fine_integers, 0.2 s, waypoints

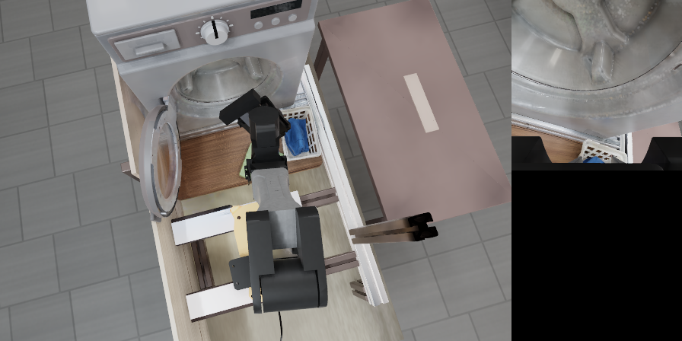R 345 -97 148, 82 -22 -53, 12 -84 52, 32. Camera 45 29 933, 22 -6 -97, -25 -97 0
34468,-9736,14820,23744,4938,12018,3202

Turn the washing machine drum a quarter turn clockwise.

38453,-7829,16850,20754,5834,12868,3170
